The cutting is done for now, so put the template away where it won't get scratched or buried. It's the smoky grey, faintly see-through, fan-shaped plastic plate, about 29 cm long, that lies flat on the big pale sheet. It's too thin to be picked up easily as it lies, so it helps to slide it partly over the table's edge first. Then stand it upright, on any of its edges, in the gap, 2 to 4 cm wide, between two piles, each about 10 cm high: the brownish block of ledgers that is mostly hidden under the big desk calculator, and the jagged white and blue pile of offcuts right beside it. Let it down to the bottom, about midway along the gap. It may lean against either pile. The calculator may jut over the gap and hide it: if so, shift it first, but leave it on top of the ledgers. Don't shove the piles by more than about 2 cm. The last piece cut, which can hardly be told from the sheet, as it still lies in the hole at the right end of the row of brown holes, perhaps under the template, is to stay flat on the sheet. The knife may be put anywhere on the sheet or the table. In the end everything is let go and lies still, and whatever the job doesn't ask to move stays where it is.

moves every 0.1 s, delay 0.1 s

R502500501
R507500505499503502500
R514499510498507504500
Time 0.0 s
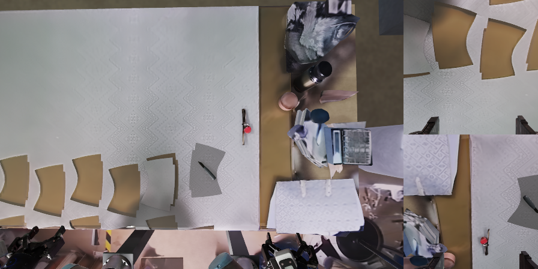C587 R558683174502588548400501502088 L364684177501588548400501499088

R524499517496512506500
R535500525495517508500
R545502533494521511500
R555506541492526512500
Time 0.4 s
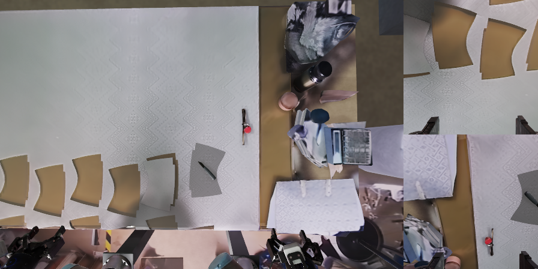C587 R563683178502589545401497510088 L364684177501588548400501499088

R563512548491530514500
R571519555490533514500
R577527561489536515500
R581537566488538514500
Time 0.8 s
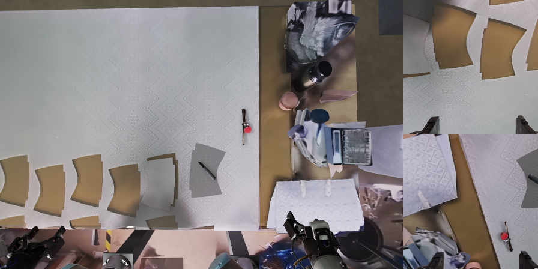C587 R577686189501593537407488534088 L364684177501588548400501499088

R583547569487540514500
R584557571487542513500
R583567572486543512500
R563554555490533508500
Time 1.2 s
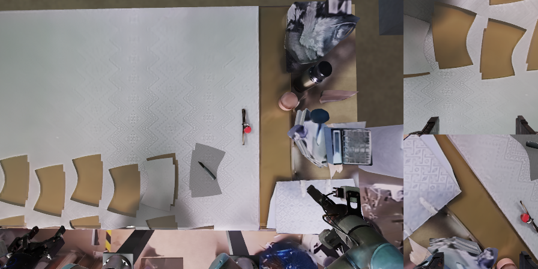C587 R596696206501596527425483564088 L364684177501588548400501499088

R561561554490532507500
R558568552490532506500
R560578554489534506500
R559586554488535505500
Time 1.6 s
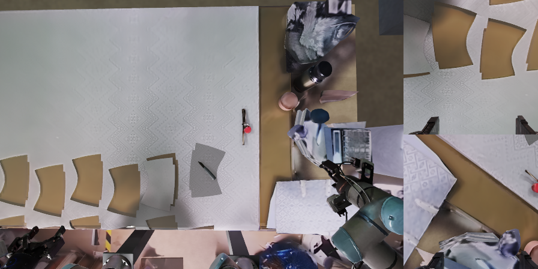C587 R612711220501599517447486584088 L364684177501588548400501499088

R555589551488534504500
R549588546489532503500
R541583540490529502500
R534574533492525501500
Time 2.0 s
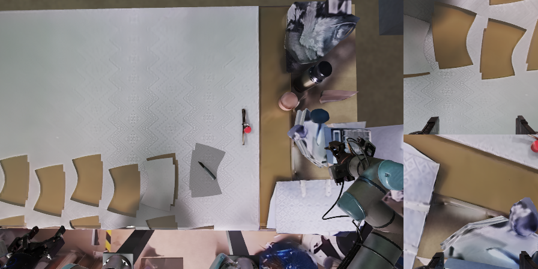C587 R625731233500600507474493596088 L364684177501588548400501499088

R526561526493520501500
R518545518495514501500
R512529512497509500500
R507517507498505500500
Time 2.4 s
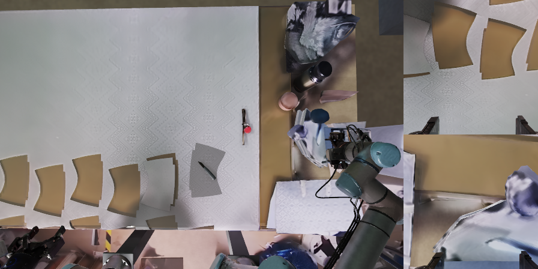C587 R631747240500600501491499600088 L364684177501588548400501499088

R504509504
R502504502
R501502501
hold
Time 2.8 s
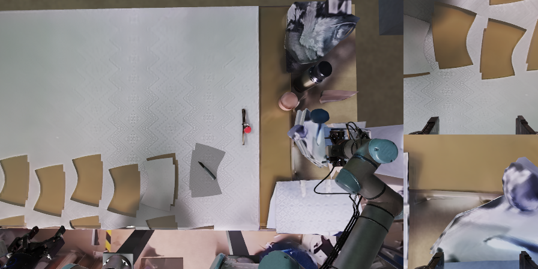C587 R633750241500600500494500600088 L364684177501588548400501499088

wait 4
R500506500
R500512500500501500500
R500518500
R500522499500502500500
R500521499
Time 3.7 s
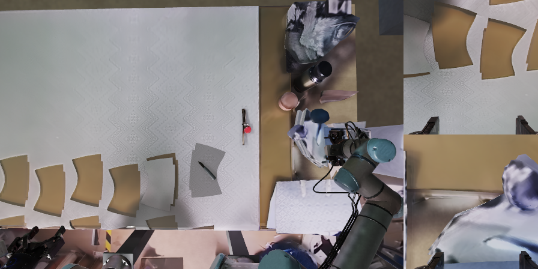C587 R633752241500600499495501600088 L364684177501588548400501499088

R500522499
R500522499500502500500
R500524499
R500525499
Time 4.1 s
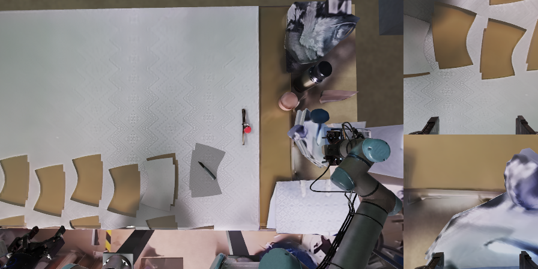C587 R633757241501600500496500600088 L364684177501588548400501499088

R500525499
R505521498
R511517498
R516513498
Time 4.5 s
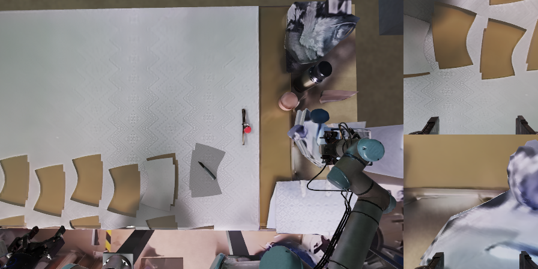C587 R633762241501600500497500600088 L364684177501588548400501499088

R520509498
R523505499
R524503499
R520501499
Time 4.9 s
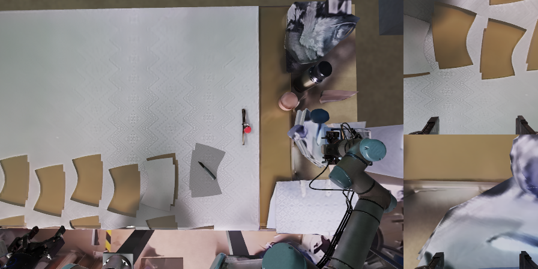C587 R637765241501600500497500600088 L364684177501588548400501499088

R520501499
R521500499
R522500499
R518500499
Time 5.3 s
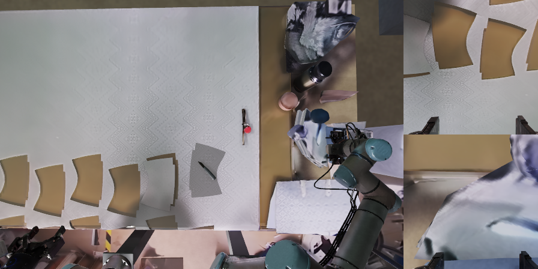C587 R642765241501600500497500600088 L364684177501588548400501499088

R519500499
R520500499
R522500499
R519500499
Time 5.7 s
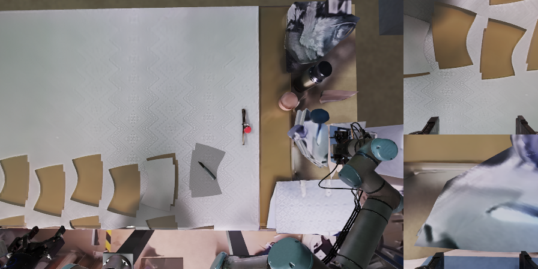C587 R647765242501600500497500600088 L364684177501588548400501499088

R518498499
R517496498
R513490498
R508485498
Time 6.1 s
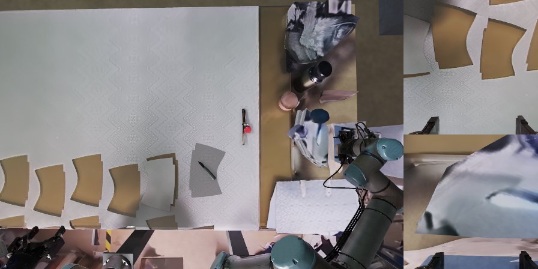C587 R651765242501600500497500600088 L364684177501588548400501499088

R504480499
R501478499
R500476499
R500473499
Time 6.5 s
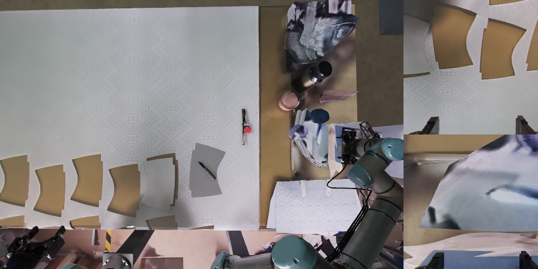C587 R652761242500600499497501600088 L364684177501588548400501499088

R500473499
R500472499
R500472500
R500472500
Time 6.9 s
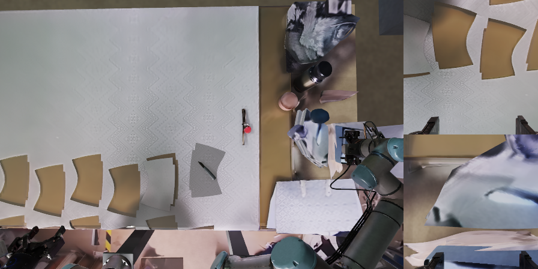C587 R652756241500600499497501600088 L364684177501588548400501499088

R500472500
R500472499
R500472499
R500472499
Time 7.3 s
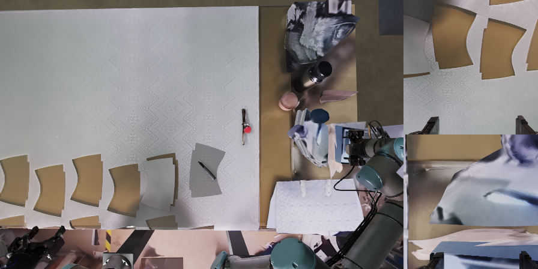C587 R652750242500600499497501600088 L364684177501588548400501499088

R500472499
R500476499
R500482500
R500487500
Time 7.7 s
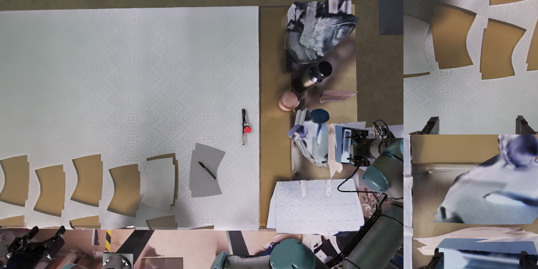C587 R652744242500600499497501600088 L364684177501588548400501499088

R500492500
R500494499
R500496499
R500496499
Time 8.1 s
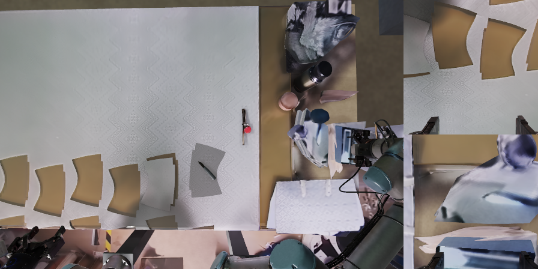C587 R652743242500600499497501600088 L364684177501588548400501499088

R500497499
R500498499
hold
hold
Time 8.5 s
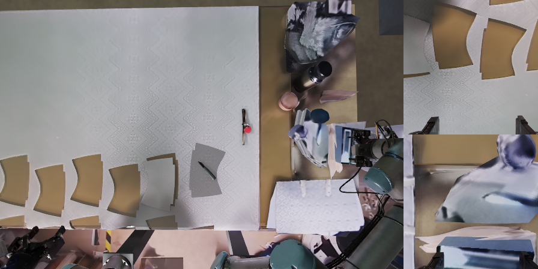C587 R652742242500600500497500600088 L364684177501588548400501499088

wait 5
R496501503500499500500
R485503507500494500500
R467506514500487500500
R444510521500478500500
R421513527500468500500
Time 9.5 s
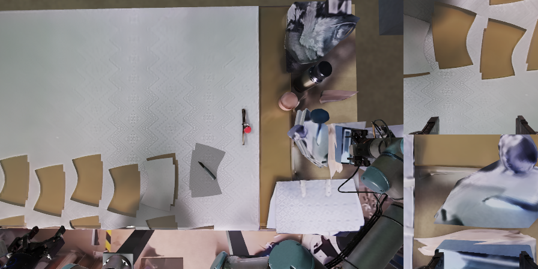C587 R649743243500600499493501600088 L364684177501588548400501499088

R397517530500459500500
R376521530500451500500
R399517522500460500500
R385520517500455500500
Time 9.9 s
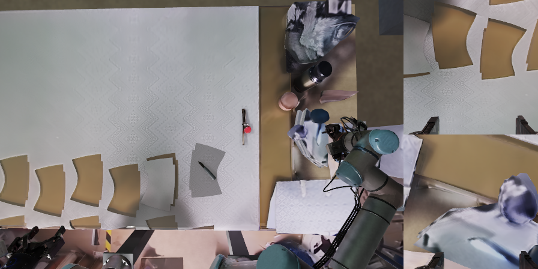C587 R627746249500600500463501593088 L364684177501588548400501499088

R372523511500450500500
R395519507500459500500
R378522500500452500500
R365525491500446500500
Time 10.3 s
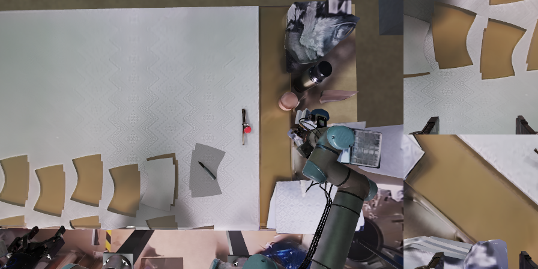C587 R599752251500600500431500572088 L364684177501588548400501499088

R390520490500456500500
R376524480500450500500
R368526469500445500500
R394521472500456500500
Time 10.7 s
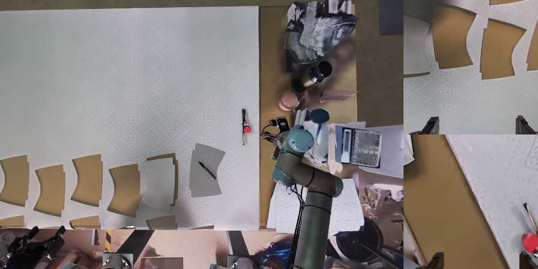C587 R570757248500600500408500539088 L364684177501588548400501499088

R384524461500450500500
R382526451500447500500
R406520458500458500500
R402522449500454500500
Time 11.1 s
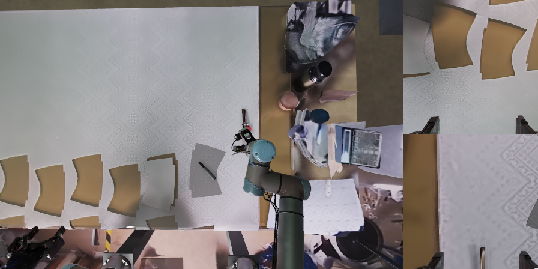C587 R542763238500600500400500498088 L364684177501588548400501499088

R405523442500454500500
R404524435500452500500
R409523432500452500500
R421521435500457500500
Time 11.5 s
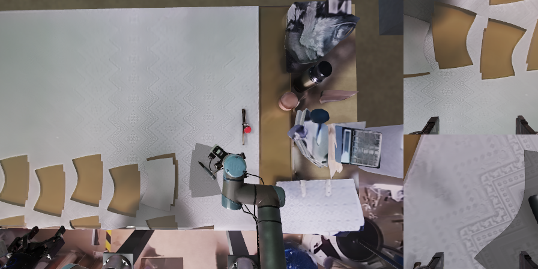C587 R519768224500600500408500461088 L364684177501588548400501499088

R437517444500464500500
R455513458500473500500
R472508472500483500500
R484504484500490500500
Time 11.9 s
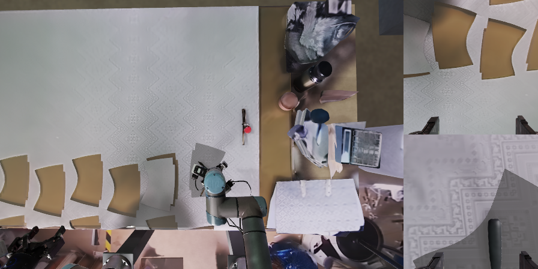C587 R503773210500600500425500434088 L364684177501588548400501499088

R492502492500495500500
R496501496
R498500498
hold
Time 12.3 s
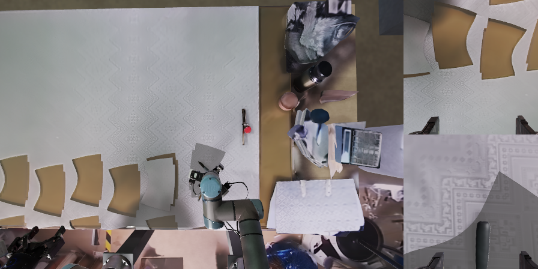C587 R501774207500600500429500430088 L364684177501588548400501499088

hold
hold
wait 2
R499506501500501500462
R499511501500501500462
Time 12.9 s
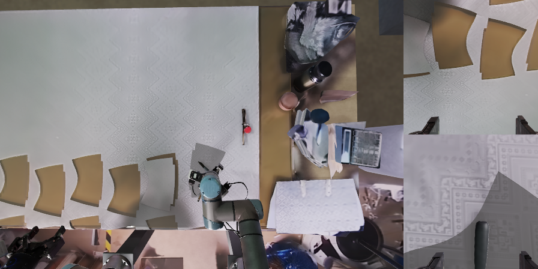C587 R501774207500600500429500429088 L364684177501588548400501499088

R498515501500502500462
R497518500
R497518500500502500471
R498517499500502500486
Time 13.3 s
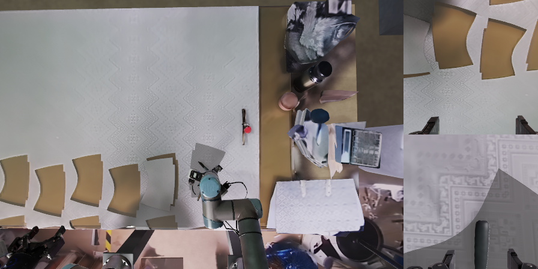C587 R500776207500600500428500430057 L364684177501588548400501499088

R498517499
R499515499
R499514500
R499513500
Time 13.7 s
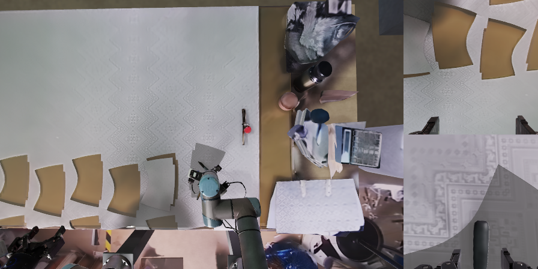C587 R500780207500600500428500431050 L364684177501588548400501499088

R499512500
R499511500
R500510499
R500509499
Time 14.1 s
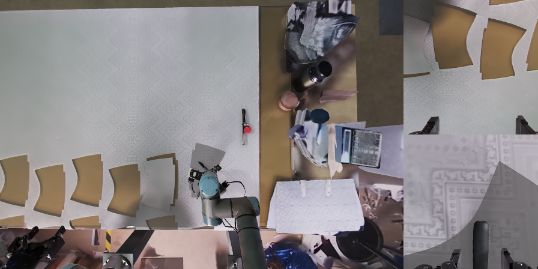C587 R499782207500600501428500431050 L364684177501588548400501499088

R500508499
R500507500
R500507500
R500507500
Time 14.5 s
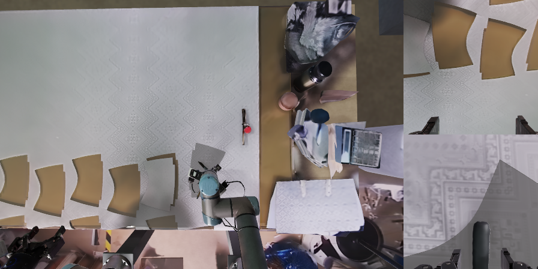C587 R499784207500600501428500431050 L364684177501588548400501499088

R500507499
R500506499
R500506499
R500506500
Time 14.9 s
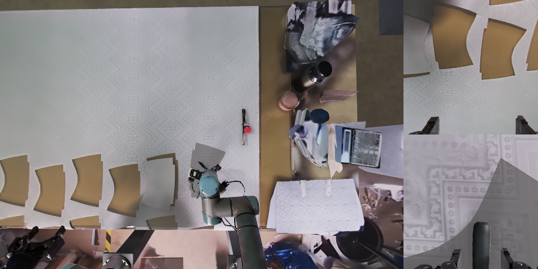C587 R499785207500600501428500431050 L364684177501588548400501499088

R500506500
R500506500
R500506499
R500506499
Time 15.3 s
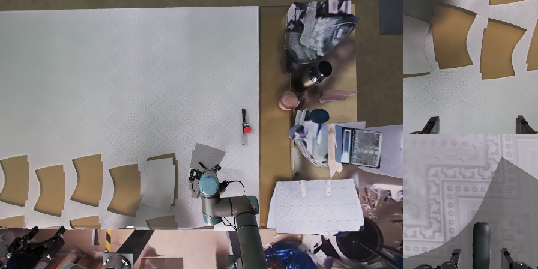C587 R499786207500600501428500431050 L364684177501588548400501499088

R500506499
R500505499500501500460
R500504500500501500460
R500503500500501500460
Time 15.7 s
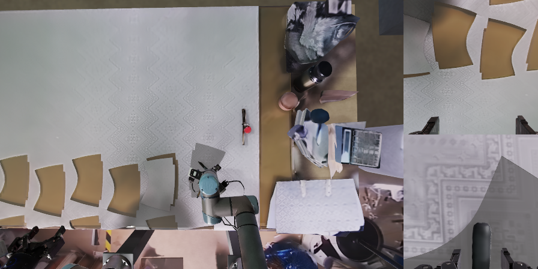C587 R499787207500600501427500431050 L364684177501588548400501499088

R500502500
R501502499499500500460
R501500497499500500472
R500500500500500500479
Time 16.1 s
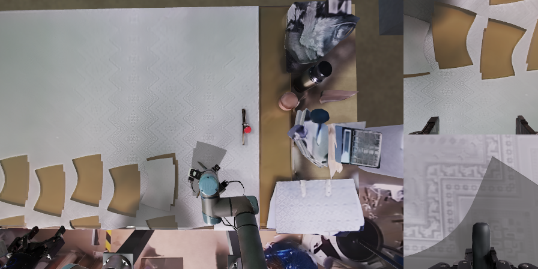C587 R499786207500600501427500431021 L364684177501588548400501499088

R500500500500500500479
R500500500500500500479
hold
R502495500500502500490
R504489500500503500490
R506484500500505500490
R506484501500505500490
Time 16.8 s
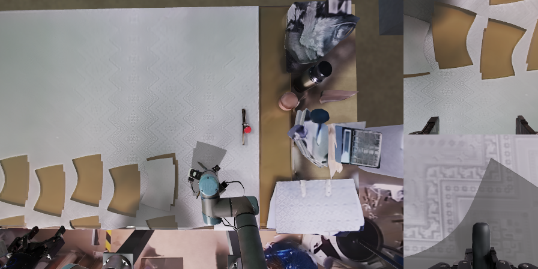C587 R499785207500600501427500432021 L364684177501588548400501499088

R511487501500509500490
R516491501500512500490
R520495501500516500490
R519497501500515500490
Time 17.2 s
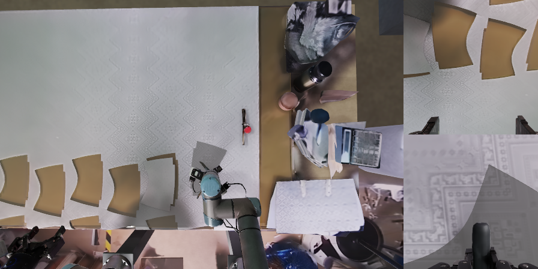C587 R501782207500600501423500437021 L364684177501588548400501499088

R520499500500516500490
R521500500499517500490
R523500500499518500490
R520500500499516500490
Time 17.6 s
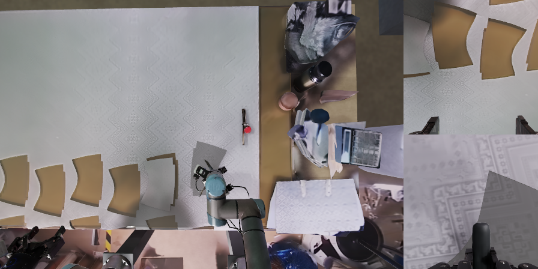C587 R506782207500600501415500448021 L364684177501588548400501499088

R521500500500516500490
R521500500500517500490
R523500500500518500490
R520500500500516500490
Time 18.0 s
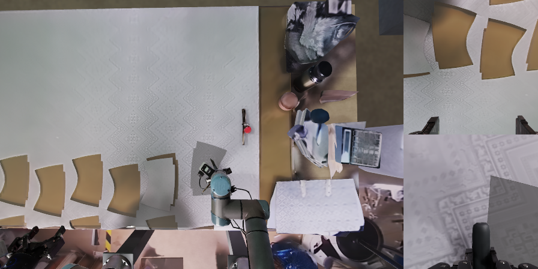C587 R511782208500600501408500460021 L364684177501588548400501499088

R520500500500517500490
R521500500500517500490
R522500500500517500490
R520500501500516500490
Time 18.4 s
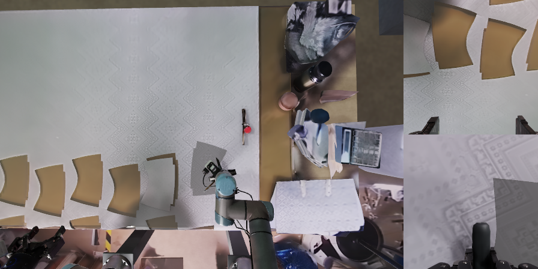C587 R516782208500600501404500473021 L364684177501588548400501499088

R519500501500515500490
R518500501500514500490
R517500500500514500490
R516500500500513500490
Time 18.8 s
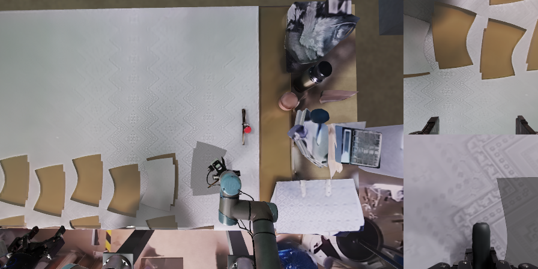C587 R520782208500600501401500485021 L364684177501588548400501499088

R515500500500512500490
R513500500500510501490
R511502500500509501490
R510503500500508501490
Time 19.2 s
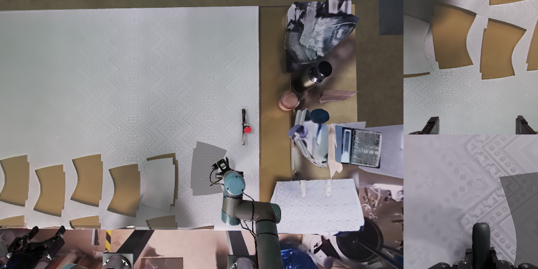C587 R524782208500600500400500495021 L364684177501588548400501499088

R508504500500507500490
R507505500500506500490
R506506500499505500490
R506506500499505500490
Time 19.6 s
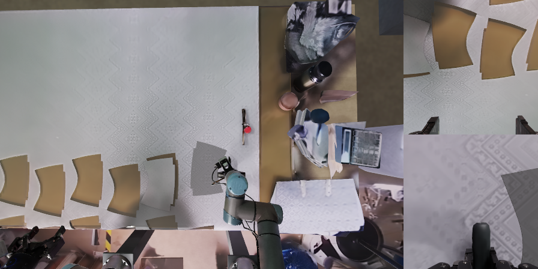C587 R526782208500600501400500501021 L364684177501588548400501499088

R506506500499504500490
R505506500500504500490
R504506500
R502506500
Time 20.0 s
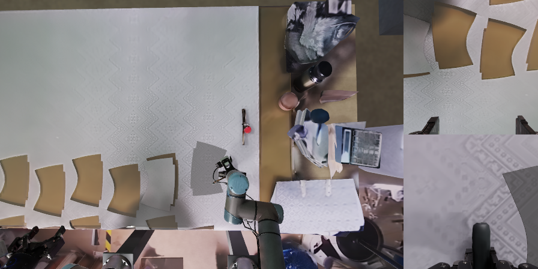C587 R527783209500600500400500504021 L364684177501588548400501499088

R501506500
R501506500
R501506500
R501506499
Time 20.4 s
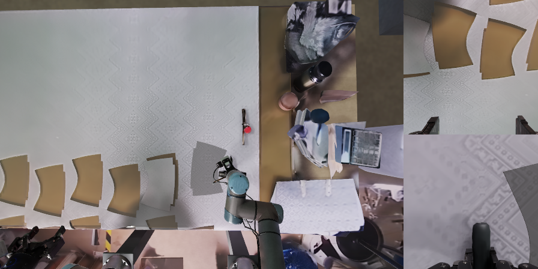C587 R527784209500600501400500505021 L364684177501588548400501499088

R501506499
R501506499
R501505499
R501505500
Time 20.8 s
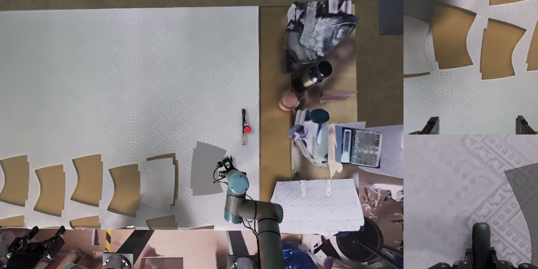C587 R527785209500600501400500506021 L364684177501588548400501499088

R501505500
R501504500
R500503500
R500503499
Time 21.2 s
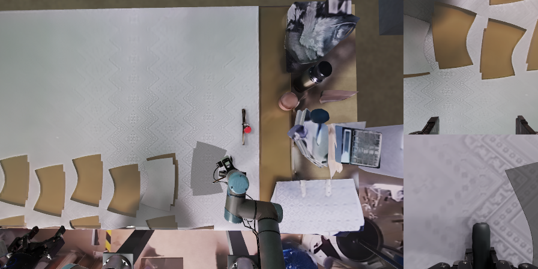C587 R527786209500600501400500506021 L364684177501588548400501499088

R500502499
R500502499
hold
hold
hold
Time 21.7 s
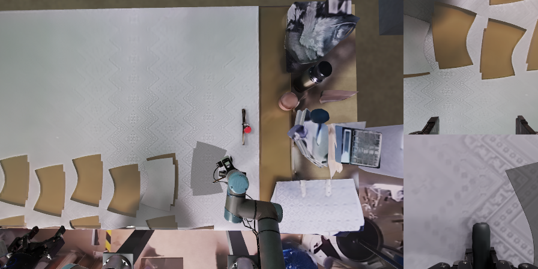C587 R527787208500600501400500506021 L364684177501588548400501499088

R500500500500500500524
R500500500500500500524
R500499501500500500524
R500499501500500500524
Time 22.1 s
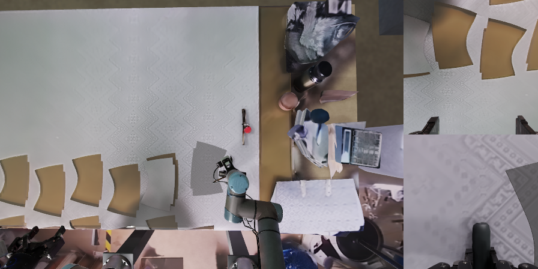C587 R527787208500600500400500506021 L364684177501588548400501499088

R500499501500500500523
R500499500500500500508
hold
hold
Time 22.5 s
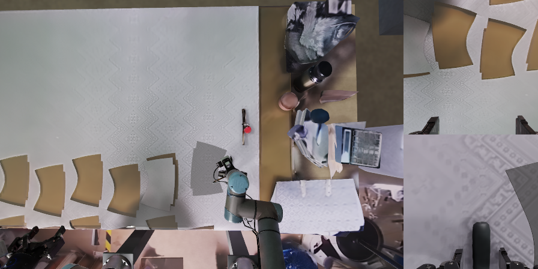C587 R527787208500600500400500506045 L364684177501588548400501499088

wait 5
R500494500500500500540
R500489500500500500540
R500483500500500500540
R500479501500500500540
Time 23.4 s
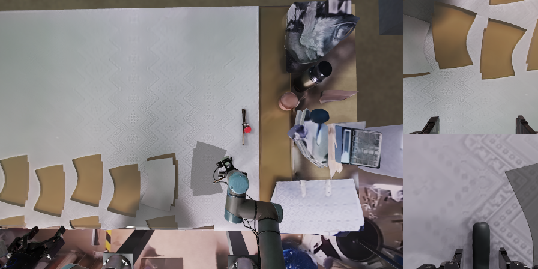C587 R527785208500600500400500506049 L364684177501588548400501499088

R500477501500500500534
R500476501500500500519
R500475500500500500505
R500478500
